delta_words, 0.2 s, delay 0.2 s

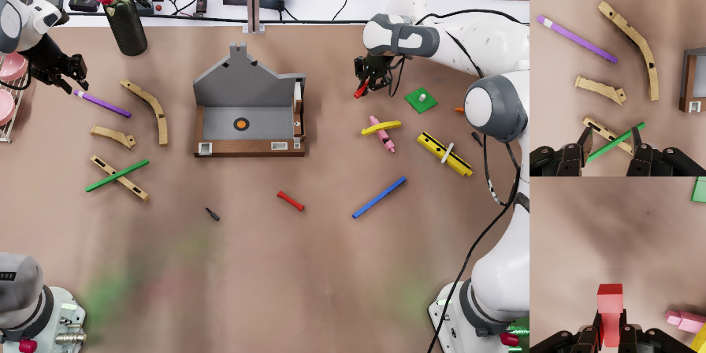R 322 1093 858, -17 98 -14, 66 1 -76, 18. L -468 886 698, 25 97 0, 97 -25 4, 44. Camera 1147, 1 89 45, 100 -1 0

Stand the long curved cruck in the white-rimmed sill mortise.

R left 40 up 26 near 29 cw 5 tipright 1 close 18 L right 0 tipaway 0 open 1
